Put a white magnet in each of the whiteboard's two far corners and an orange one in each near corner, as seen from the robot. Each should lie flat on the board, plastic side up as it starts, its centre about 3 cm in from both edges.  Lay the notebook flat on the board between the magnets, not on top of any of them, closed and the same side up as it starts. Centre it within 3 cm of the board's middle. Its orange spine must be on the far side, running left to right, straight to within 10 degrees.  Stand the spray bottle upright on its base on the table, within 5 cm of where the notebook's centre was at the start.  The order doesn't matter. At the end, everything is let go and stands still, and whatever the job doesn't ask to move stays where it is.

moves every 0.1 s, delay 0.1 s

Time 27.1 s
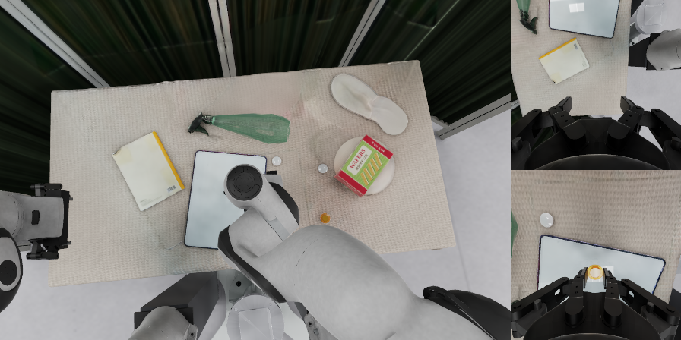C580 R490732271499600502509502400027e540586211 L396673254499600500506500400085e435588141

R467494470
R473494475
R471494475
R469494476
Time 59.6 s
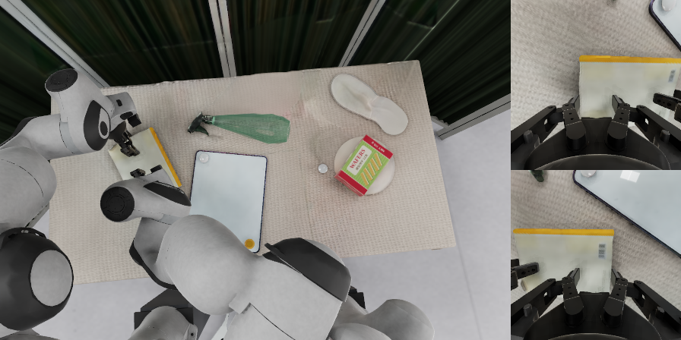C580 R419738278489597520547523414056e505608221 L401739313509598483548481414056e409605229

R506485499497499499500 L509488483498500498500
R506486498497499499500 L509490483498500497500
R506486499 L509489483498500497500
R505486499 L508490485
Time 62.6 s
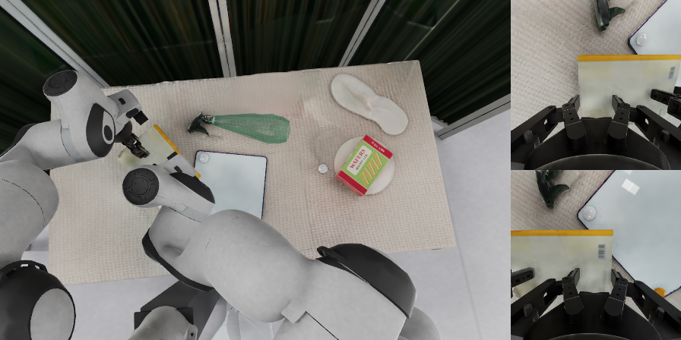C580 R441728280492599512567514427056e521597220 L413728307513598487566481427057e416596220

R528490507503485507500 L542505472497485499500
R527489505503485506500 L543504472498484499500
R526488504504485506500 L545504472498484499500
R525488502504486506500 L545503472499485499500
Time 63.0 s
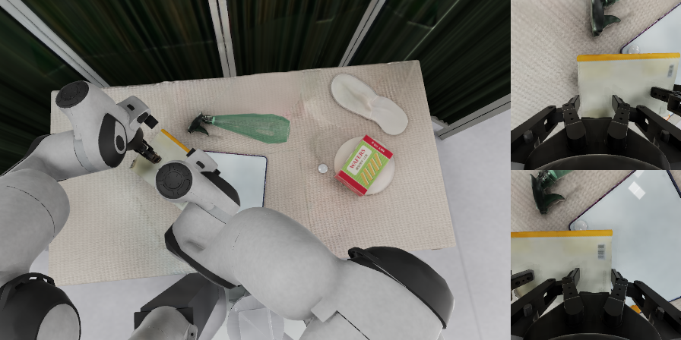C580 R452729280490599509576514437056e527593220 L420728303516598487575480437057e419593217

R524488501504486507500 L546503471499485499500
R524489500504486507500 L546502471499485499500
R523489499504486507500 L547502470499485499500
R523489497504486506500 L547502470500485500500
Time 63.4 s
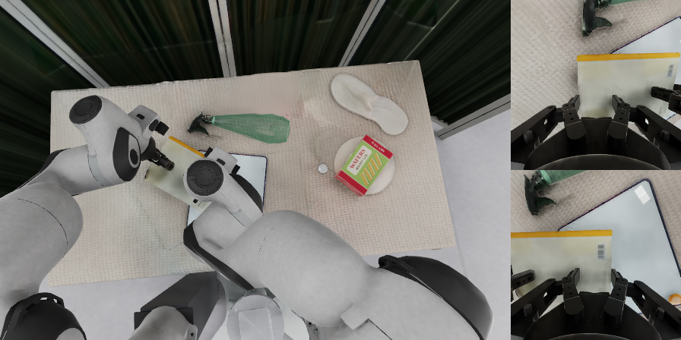C580 R464729279487599506585514449056e534590218 L429729297518598489584479449057e423591213

R521493496504486506500 L548505470500485500500
R520496495505486505500 L548508470500486500500
R519500494505487505500 L547510471501486500500
R517502493505487505500 L547511472501486499500
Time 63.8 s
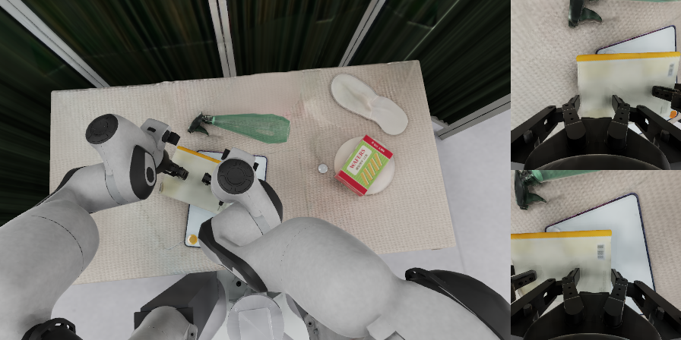C580 R476729277485599503591515462056e539588215 L438730289519598491590479463057e427588209

R516503492504488505500 L546511473501487499500
R514504492504488504500 L546511475501487500500
R512504492504489504500 L545510478501489500500
R510505491504490503500 L543509480502490500500
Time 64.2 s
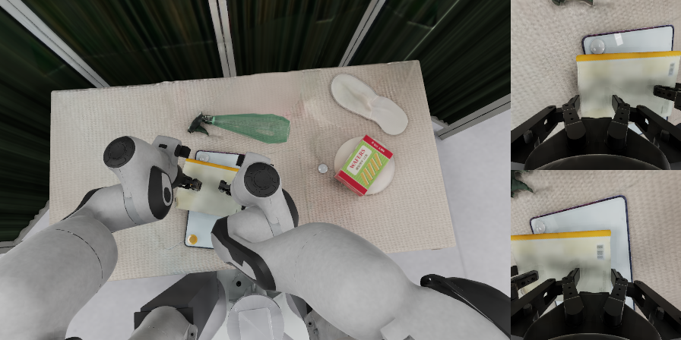C580 R487733273482598500595517475056e542587214 L448734279520598494595479477057e430587206

R504505493504492503500 L538509486502492500500
R498506494504494503500 L533509491502494500500
R491506497504496503500 L527510498502496499500
R487508498503498502500 L523511504502498499500
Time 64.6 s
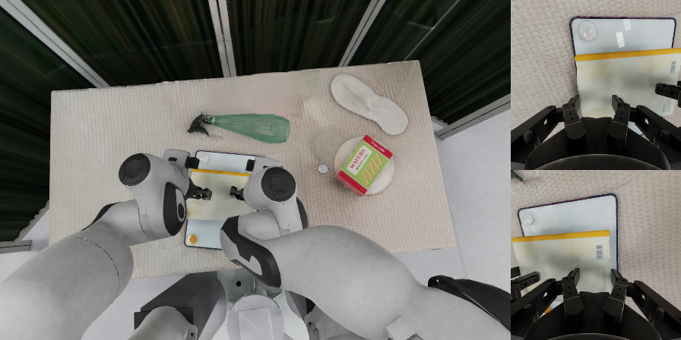C580 R492735272482598501597518482056e543586214 L453737274520598495596479484057e432586205

R485510499502499502500 L520512508
R484513498 L519513510
R485514498 L519514512
R486515498 L518513512
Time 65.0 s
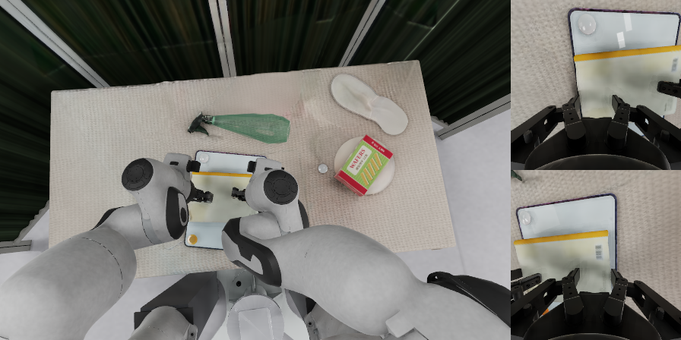C580 R493736272481598502597519483056e543587215 L453739272520598495597480485057e432587206

R488514498 L516512513
R489512497 L515510514
R493511496 L510508516503500499500
R498511495 L505506519503500499500
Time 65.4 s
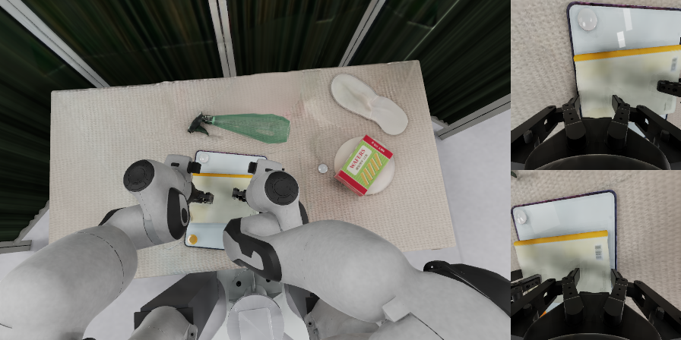C580 R493739272481598502597519483056e543588218 L453741271520598494597479485057e432587208

R504509494 L499505520503500499500
R510508493 L493504521503500499500
R513505492 L489502522503500499500
R515503492 L487500522503501499500
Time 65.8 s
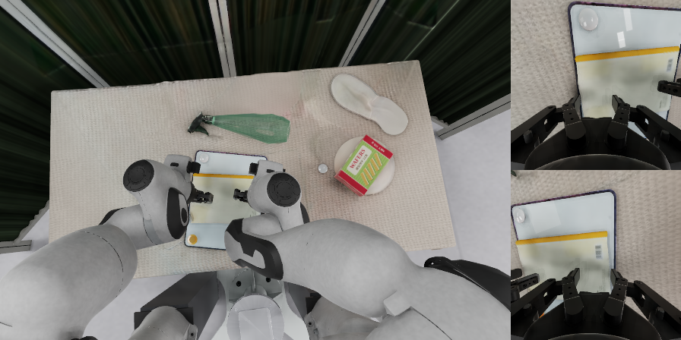C580 R494739272480598502597520485056e544588219 L453741272520598495597480486057e432588208

R513496491 L488494520503501499500
R511489492 L490487519502502499500
R508477492 L494475517502502499500
R508467491 L495463517503502499500
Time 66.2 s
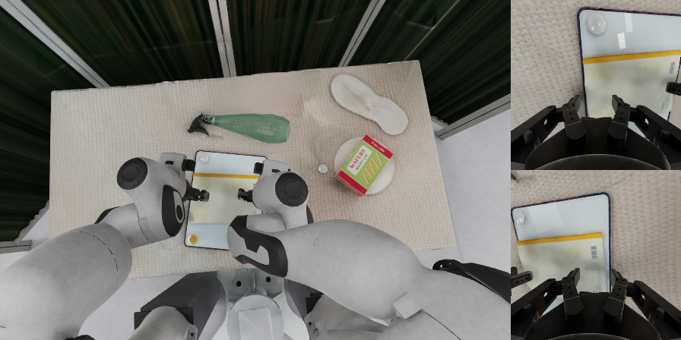C580 R496738272478598502596522484056e546587217 L450739273520598495597479487057e431587207

R508472491 L496468516503502499500
R508481492 L496477514504502499500
R508492492 L497487513503501499500
R509500490 L497495511
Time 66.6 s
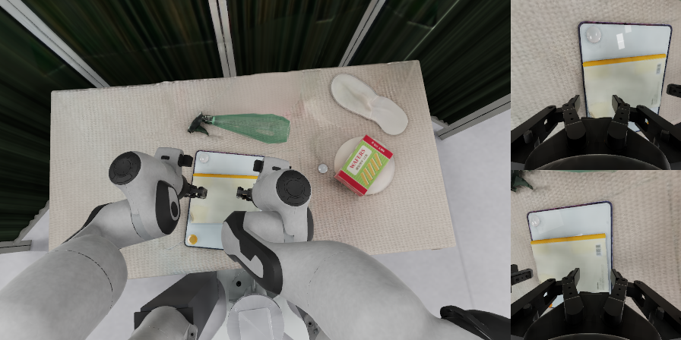C580 R496730272478598503596522485056e544584206 L450732274521598495597479486057e433585200

R509504490 L497499510
R508505490 L497499510
R506503493 L497499510
R503501496 L498499510
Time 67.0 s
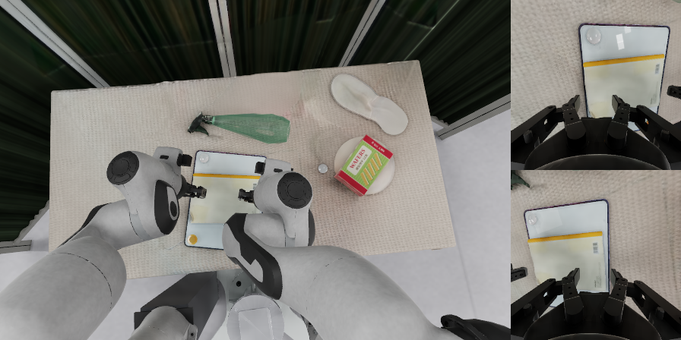C580 R498730270479598503597521484056e543584204 L449731275521598496597479486057e433584199

R501499498 L499500509
L501501506
L501502503
L501503501
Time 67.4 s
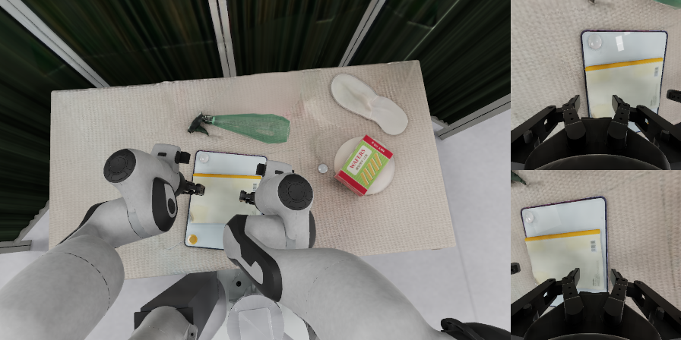C580 R498730269480598502597520484056e543583203 L449730277521598497596479485057e433584200

L501504501
L501503501
L501502501
hold
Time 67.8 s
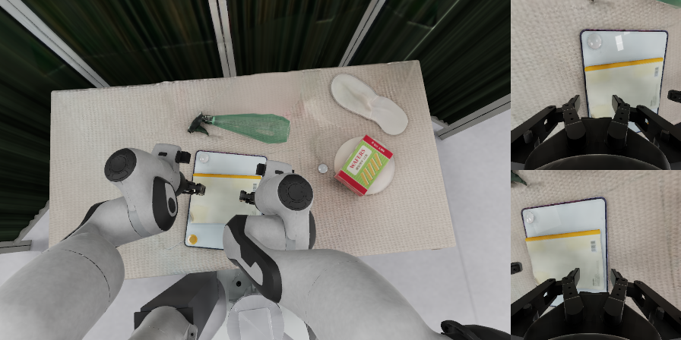C580 R498730269480598503597520484056e543583203 L449731277522598496596478485057e432585200

hold
hold
hold
hold
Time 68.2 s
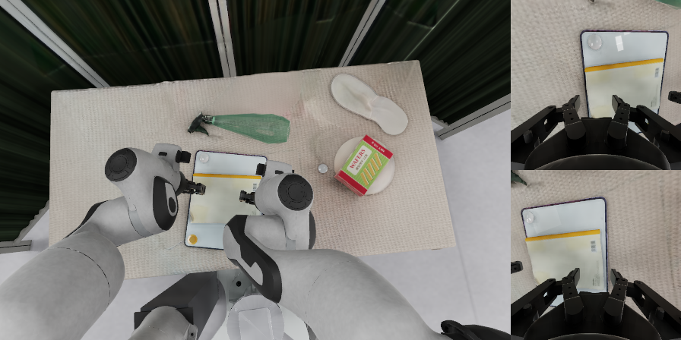C580 R498730269480598503597520484056e543583203 L449731277522598497596478485057e432585201

hold
L507500512
L514501526
L514502526
L517505532
L518508533
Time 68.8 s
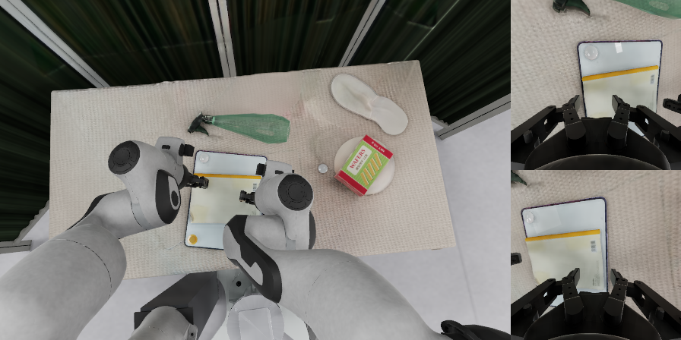C580 R498730269480598503597520484056e543583203 L452730283522597498596478484057e432586204

L518509534
L514508527
L509514520498499502500
L504518513498499502500
